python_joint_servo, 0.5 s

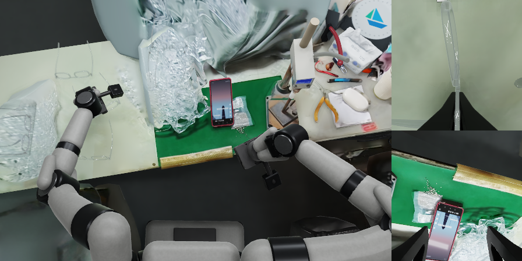R joints -71 77 -72 -131 -70 -55 -32, 320 -164 220, 23 12 -97, -45 89 0, 53. L joints -35 39 -34 -72 -26 37 -72, 523 345 34, 1 1 -100, -89 -46 -2, 3. Camera 30 -16 1252, 33 1 -94, 0 -100 -1
right.servo_j([-1.243, 1.337, -1.261, -2.286, -1.227, -0.954, -0.559])
right.gripper.move(0.053)
left.servo_j([-0.617, 0.675, -0.591, -1.263, -0.449, 0.654, -1.254])
left.gripper.move(0.003)

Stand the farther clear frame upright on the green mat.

right.gripper.move(0.054)
left.servo_j([-0.713, 0.844, -0.656, -1.512, -0.361, 0.792, -1.365])
left.gripper.move(0.000)
